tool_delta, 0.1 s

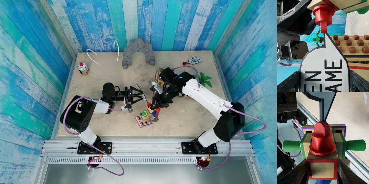R 66 751 327, -60 75 -28, 66 66 35, 31. L -3 763 410, 100 0 0, 0 100 -1, 63. Camera 943, -2 87 49, 100 2 0

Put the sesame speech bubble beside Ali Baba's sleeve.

R498499500500501500469 L500500500500500500525
